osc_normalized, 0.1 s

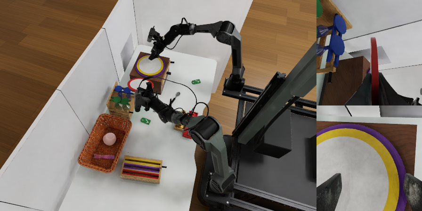R 515 -305 176, 55 22 -81, 14 -98 -17, 67. L 483 -10 215, 78 -57 -24, 1 -38 93, 6. Camera 206 568 1107, 15 -50 -85, -96 -29 0

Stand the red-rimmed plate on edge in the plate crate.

[0.001, 0.000, -0.016, 0.000, 0.000, 0.000, -0.35, 0.005, 0.065, 0.014, 0.064, 0.001, 0.016, 0.99]
